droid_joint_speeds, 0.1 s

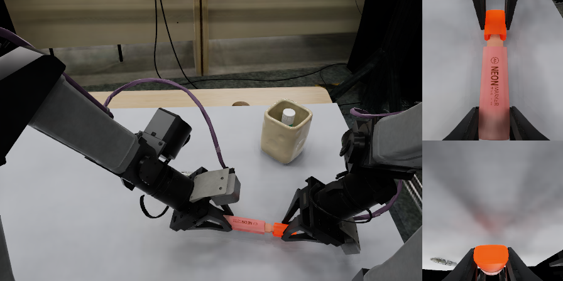R joints -11 85 31 -38 -34 90, 196 -172 34, 8 56 -83, -98 19 3, 22. L joints -34 106 44 -2 45 55, 217 -62 38, -14 -76 -64, -98 18 1, 23. Camera -126 -25 578, 71 -3 -70, -4 -100 0

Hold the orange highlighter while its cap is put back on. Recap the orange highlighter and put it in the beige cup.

[-0.02, 0.00, 0.00, -0.02, -0.01, -0.02, 1.00, 0.01, -0.02, -0.01, -0.01, 0.01, 0.02, 1.00]
